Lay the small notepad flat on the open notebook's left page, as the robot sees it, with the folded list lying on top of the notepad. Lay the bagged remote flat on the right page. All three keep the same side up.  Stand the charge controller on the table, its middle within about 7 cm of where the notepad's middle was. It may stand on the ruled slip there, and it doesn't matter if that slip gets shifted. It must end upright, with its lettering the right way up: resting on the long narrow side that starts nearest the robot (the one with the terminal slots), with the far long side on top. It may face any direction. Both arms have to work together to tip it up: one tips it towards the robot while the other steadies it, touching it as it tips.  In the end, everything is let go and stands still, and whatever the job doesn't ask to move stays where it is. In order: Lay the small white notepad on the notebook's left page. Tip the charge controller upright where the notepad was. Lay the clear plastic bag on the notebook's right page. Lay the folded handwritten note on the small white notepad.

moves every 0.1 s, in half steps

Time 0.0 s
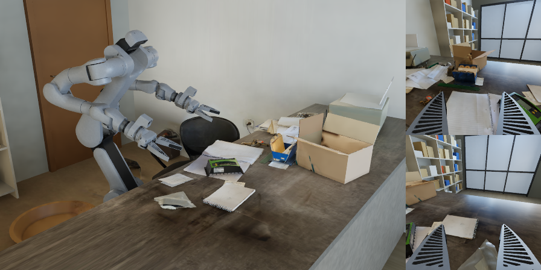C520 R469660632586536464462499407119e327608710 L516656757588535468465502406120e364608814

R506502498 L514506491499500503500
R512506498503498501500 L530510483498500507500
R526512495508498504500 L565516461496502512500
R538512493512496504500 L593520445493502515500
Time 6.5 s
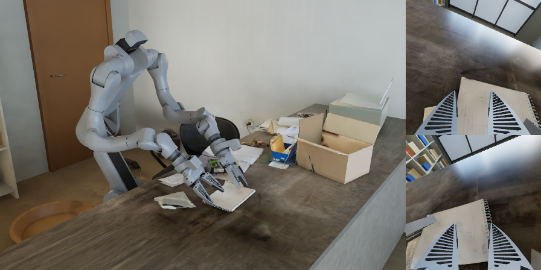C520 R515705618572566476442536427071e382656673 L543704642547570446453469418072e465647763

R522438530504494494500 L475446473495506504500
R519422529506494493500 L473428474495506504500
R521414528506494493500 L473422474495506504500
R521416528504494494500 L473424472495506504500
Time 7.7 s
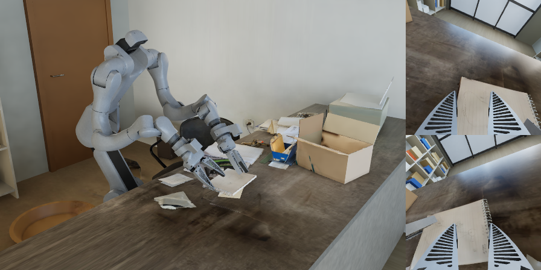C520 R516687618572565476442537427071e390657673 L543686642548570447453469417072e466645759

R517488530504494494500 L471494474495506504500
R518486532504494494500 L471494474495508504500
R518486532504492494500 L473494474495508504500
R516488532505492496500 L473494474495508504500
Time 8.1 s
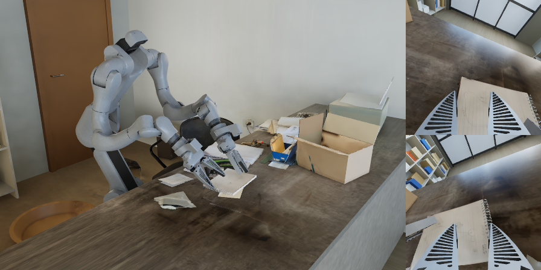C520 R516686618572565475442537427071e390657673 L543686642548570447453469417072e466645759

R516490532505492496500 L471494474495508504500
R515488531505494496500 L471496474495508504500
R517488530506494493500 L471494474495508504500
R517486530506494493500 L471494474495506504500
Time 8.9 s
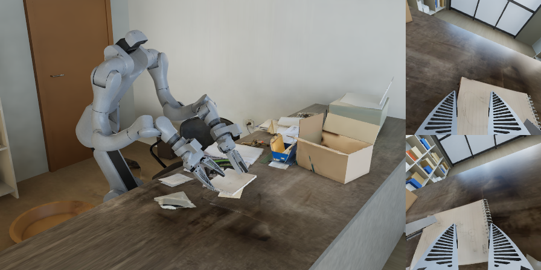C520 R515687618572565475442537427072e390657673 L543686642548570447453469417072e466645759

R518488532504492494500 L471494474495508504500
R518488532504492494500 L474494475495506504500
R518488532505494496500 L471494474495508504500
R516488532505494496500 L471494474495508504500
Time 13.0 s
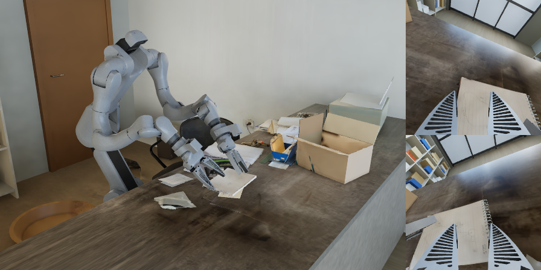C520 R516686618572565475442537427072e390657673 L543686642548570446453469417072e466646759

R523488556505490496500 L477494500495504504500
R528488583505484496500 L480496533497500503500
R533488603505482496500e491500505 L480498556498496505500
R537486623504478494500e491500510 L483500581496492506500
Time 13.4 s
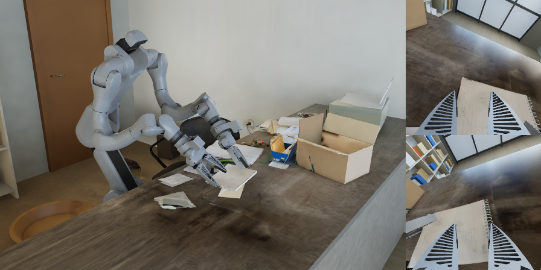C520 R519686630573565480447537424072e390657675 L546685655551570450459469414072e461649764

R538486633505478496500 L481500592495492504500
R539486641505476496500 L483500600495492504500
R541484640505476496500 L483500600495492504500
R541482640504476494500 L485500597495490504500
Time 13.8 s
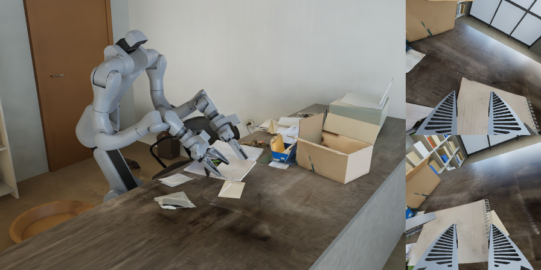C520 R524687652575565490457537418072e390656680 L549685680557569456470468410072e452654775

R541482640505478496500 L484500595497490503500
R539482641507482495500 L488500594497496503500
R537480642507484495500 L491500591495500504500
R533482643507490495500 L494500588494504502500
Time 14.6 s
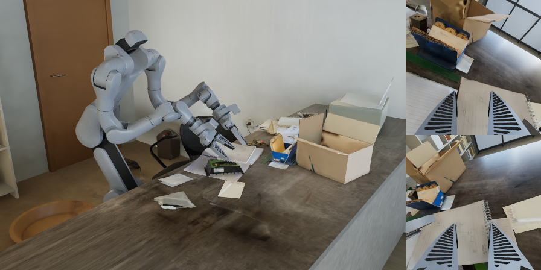C520 R535686698576565494462536414072e391651700 L555685728560570460476468408072e443652802

R524492659509498497500 L503504590497512503500
R522492654508500497500 L502506587497512503500
R524492647508500497500e510462567 L500508581495514504500e495430613
R527494637508498497500e514462561 L497518573497514503500e493420613
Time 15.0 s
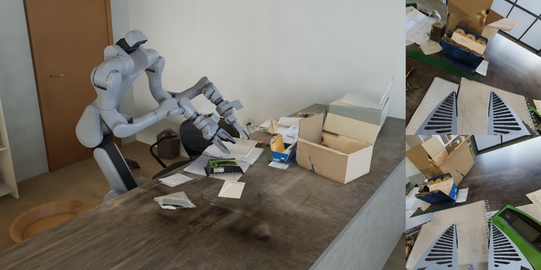C520 R538687721576565491460536416072e392645711 L560685750559569458472468409072e442641822

R524500634509498497500 L496522570497512503500
R518514613508498497500 L490536548498512505500
R517520592507500495500 L488544530496512506500e499438556
R516522573507500495500 L486546514495512504500e502444546
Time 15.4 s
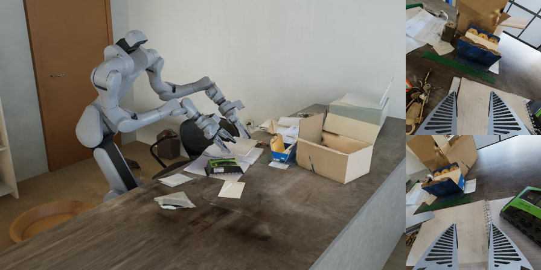C520 R539694736575565490457537418072e394641718 L563691764557569456468469410072e441629835

R516522567507498495500 L483550511496510506500
R515514552505496496500 L480546497496508506500
R514508544504496494500 L481538488496506506500
R515504535504496494500 L480530482493506505500
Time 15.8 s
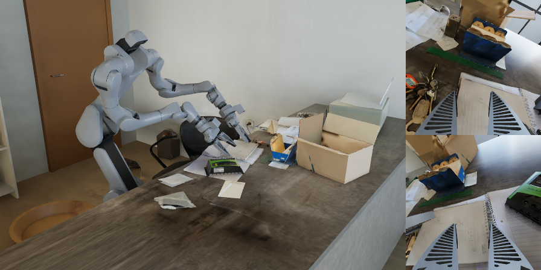C520 R540701741575565489455537419072e396640719 L564698768556570455467470411072e442625839

R513502529505496496500e512510485 L479528478493506505500
R512496521505494496500e510514479 L480522482494506507500
R511492513504494494500 L482520485494506507500
R505490509504496494500 L489514493495504504500
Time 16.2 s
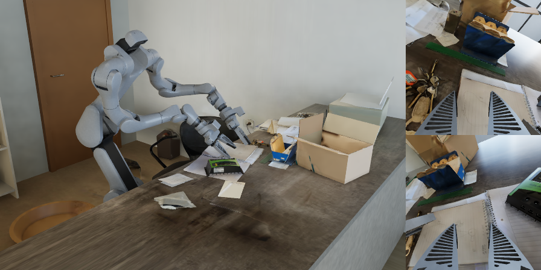C520 R540703741576565490457538418072e396642716 L564702769555570454466468412072e442624839

R502490506505496496500 L497508503495502504500
R497494503 L499506509
R496498500 L503504514
R495502498 L504500511
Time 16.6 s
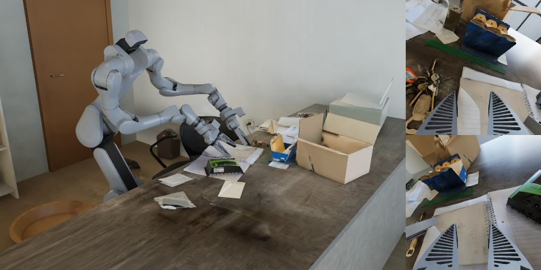C520 R540701741577563492459540418070e395643715 L563703770553570451465465413071e443623840

R494504496 L507500512
R496504500 L507500508
R498504501 L505500507
R499504503 L503498503
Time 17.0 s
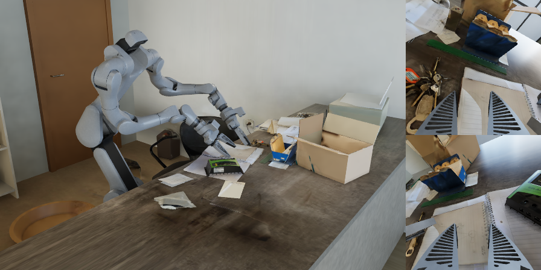C520 R540702740577563492459540418070e394643714 L564703771553570451465466413071e443623840

R499504503
L503498503
hold
hold
hold
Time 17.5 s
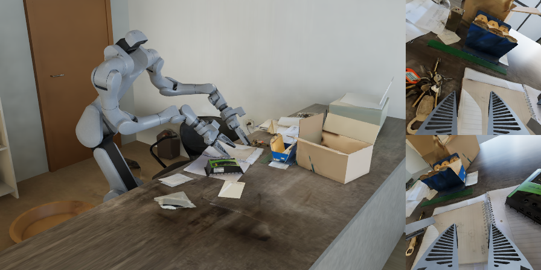C520 R540702740577564492459540418070e394643714 L564703772553570452465466413071e443623840

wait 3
R499490496 L496492495
R499480492 L490484491
R495458481500496500500 L474464469494496502500
R490442474500494500500 L461454457493494505500
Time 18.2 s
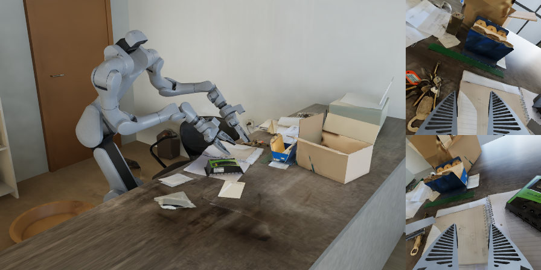C520 R539696739577564494460541418070e393645712 L562697770554569453468465412071e441625839

R481446443504486499490 L437468427489490510485
R475458420506480498490 L419484406486486514485
R468480395503474497481 L411490392481484513481e442552464
R464496390504470494486e470536419 L414490393481484511489e441540466
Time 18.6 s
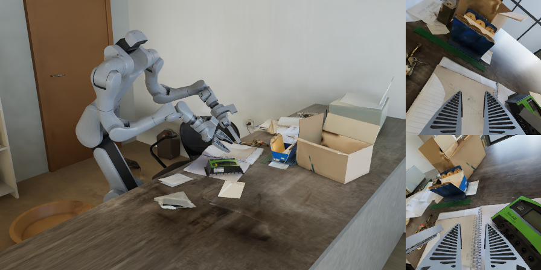C520 R535689722578562509473546415048e389650701 L548694753553570452481455413045e431635832

R461508382504468494479e479534408 L413496402483482513481
R456510391505466496487 L412494400483482513489
R459508387503468497479 L414490399481482513482
R464506383503468497487 L417490401481482513489
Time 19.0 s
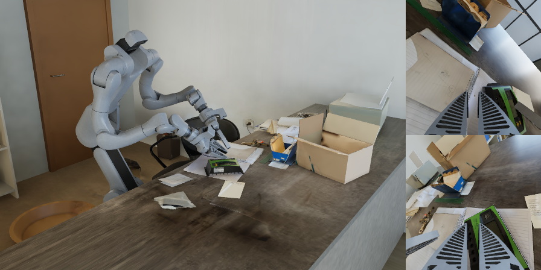C520 R527690700576558530494552415019e387656679 L531693733553569451495445417019e419642822

R468506390503470497484 L421490407481482513486
R470510394501472497492e489484336 L428490415483482511493
R478508423499480498490e485476367 L449492442488486509491
R490508433497490497500 L465494464493490505500
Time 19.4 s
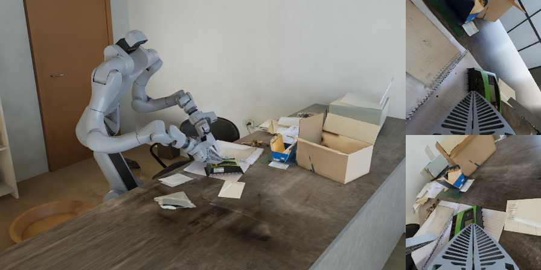C520 R522691684570556544510554417000e386654654 L519692719553568450507438422000e408646812

R499502468 L486496486496494501500
R502502482 L493496494
R504498492
R504498494 L502496499e507498506
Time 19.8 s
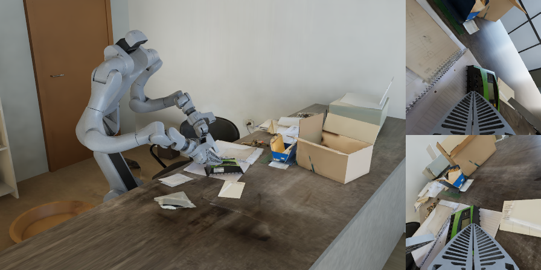C520 R521692681570555545511554417000e385653650 L517692718554568450509437423000e406646811

R504498494 L502496499e507500506
R504498494 L499496496
R505498496 L496496495
R503498497 L499498496
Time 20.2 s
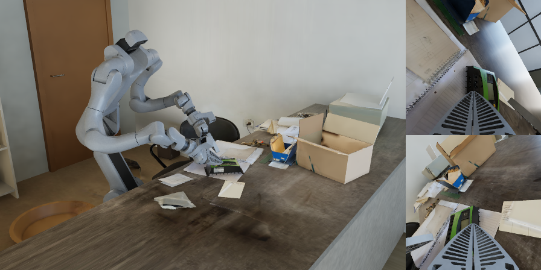C520 R521691681570555545511554417000e385653650 L517692718554568450509437423000e406646811

hold
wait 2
R508504499 L504502500
R515506501 L511504500
R522516507 L520514501503500501500
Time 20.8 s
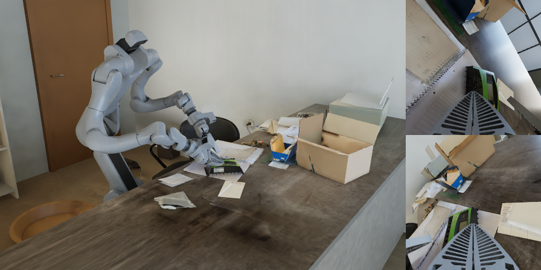C520 R523692680570556544511553416000e386653650 L519692717554568450509437423000e408646811

R528524511 L527524503
R528536511e521498492 L528534500
R526540512e517498494 L525542499
R522542507 L523542498
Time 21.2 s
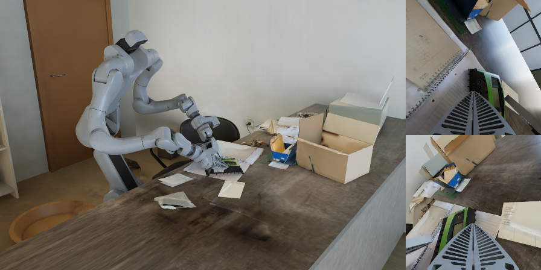C520 R528700682570555544511553416000e389653650 L523699716553568450509437423000e412648811

R519538510 L523538498
R511524517 L519524493
R506512523 L514514491
R501504525 L510502486
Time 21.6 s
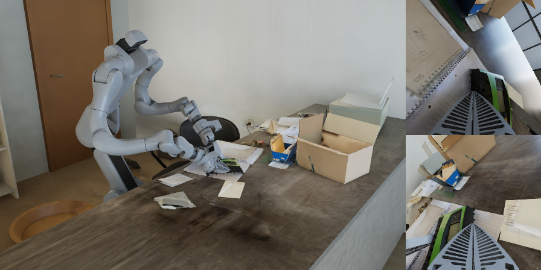C520 R531704685571555544511553416000e391654651 L525703714553569450509437423000e414649809

R497500527 L507498485
R493500528 L505496485e500510477
R490502531 L501496487e498508477
R488504530503496503500 L497496486
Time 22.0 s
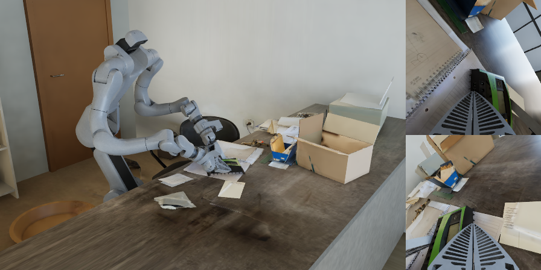C520 R532704684572556541509551415000e391654652 L527703714554569452510438422000e414650806

R486504531506496504500 L497496486
R486502531506496504500 L495496487
R486500531505494502500 L495496487
R486500531505494502500 L495496487
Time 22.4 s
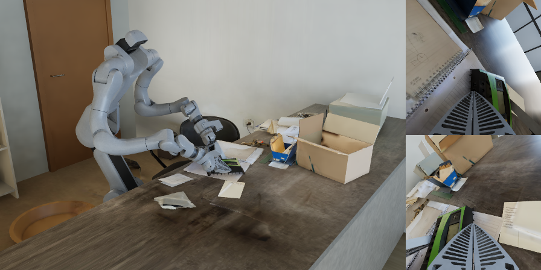C520 R532704684572556541509551414000e391654653 L527703714554569452510438422000e414651806

R486500531507494502500 L495496487
R486500533507494502500 L495496487
R486500533505494502500 L495496487
R487498528505494502500 L494494485
R486494526505494502500 L496490482
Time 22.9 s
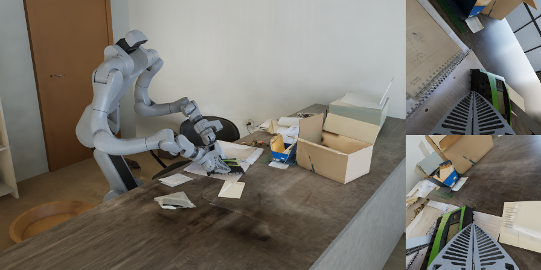C520 R532704684571557541509551414000e391654652 L527703714554569452511438422000e415651805

R488488513507496502500 L495484470
R489484500507496502500 L497478456
R492484471504498500500 L499478428496506500500
R490488448504498500500 L502478406495506498500
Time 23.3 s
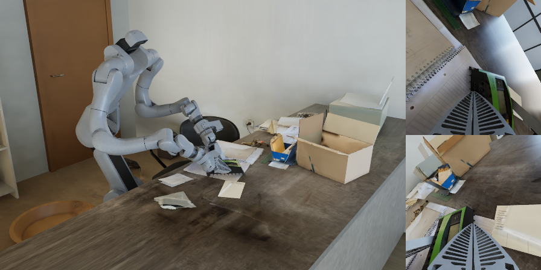C520 R532701676572557540508551414000e391653649 L526702706553570452510439421000e417653800

R490494427505498502500 L502482384495506498500e525522416
R491498416507498502500 L505484375496504500500e526520403
R492498407505498502500 L504484366496506500500
R493496407 L505484364496506500500
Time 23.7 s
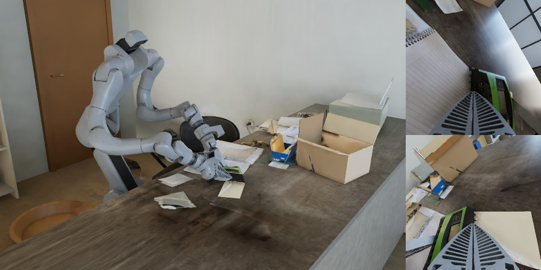C520 R531701655572557540507552415000e392648639 L527702685552570451508440421000e423656784

R495496406504498500500 L506482366495504498500
R496494403504500500500 L504482364493504498500e539498415
R497494405 L504482364494506500500
R498494403504500499500 L503480363494506500500
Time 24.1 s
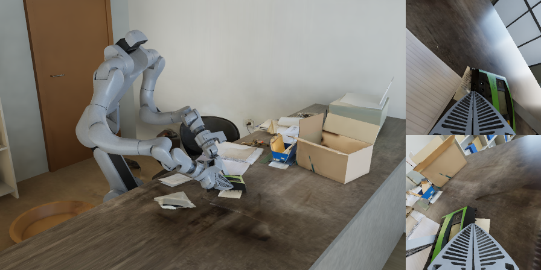C520 R531701632572557539505551414000e396642629 L528702662551570450507439421000e431656769

R499494404e531474467 L504480364495506498500
R499494404506500500500 L504482364495506498500
R501494415506502500500 L506482376495504498500
R503494422 L503482386496504500500e565474446
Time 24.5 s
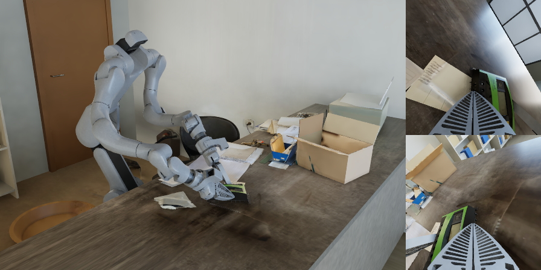C520 R530702610573557537503551414000e403637623 L528702640550570449505439421000e440652756

R503500445 L501490416496504500500e559480470
R507500466506498498500 L503494445495504498500
R505502483 L502496471
R505504490 L498498488
